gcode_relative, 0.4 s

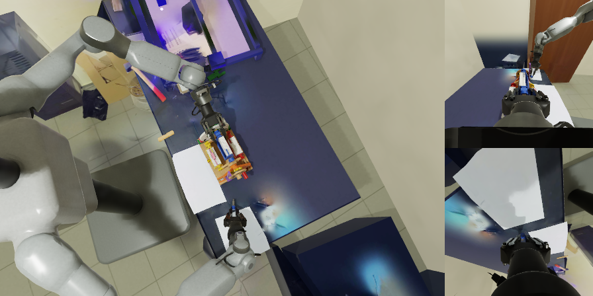R 532 -265 44, 18 55 -81, -93 35 3, 17. L 576 1 174, 10 -87 -48, -99 -12 1, 40. Camera 461 -308 1344, 9 23 -97, 93 -36 0

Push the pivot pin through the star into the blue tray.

T1 G91 G1 X10.6 Y21.7 Z83.3 A1.6 B-0.5 C5.2 S0.0
T2 G91 G1 X0.0 Y0.0 Z0.0 A0.0 B0.0 C0.0 S0.0
